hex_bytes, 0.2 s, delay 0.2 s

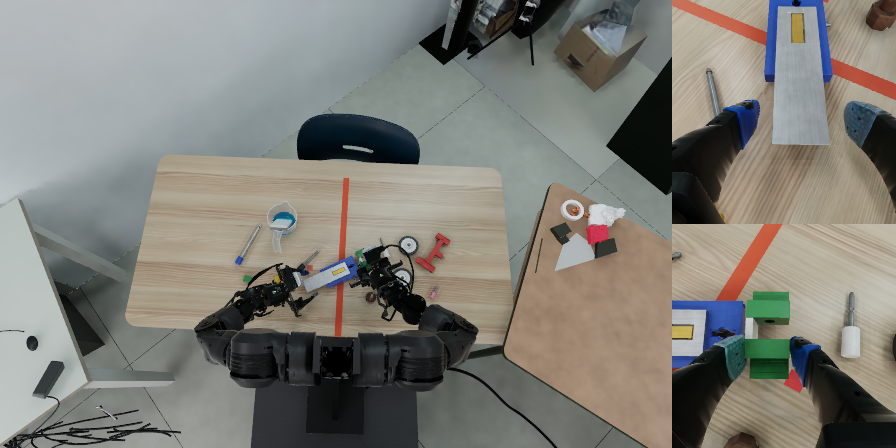R 84 1261 340, -30 71 64, 91 1 42, 30. L -88 1278 278, 80 49 36, 41 0 -91, 62. Camera 1324, -1 94 35, 100 1 0

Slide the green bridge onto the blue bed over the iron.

800800800800800800FFF800800800800800800534
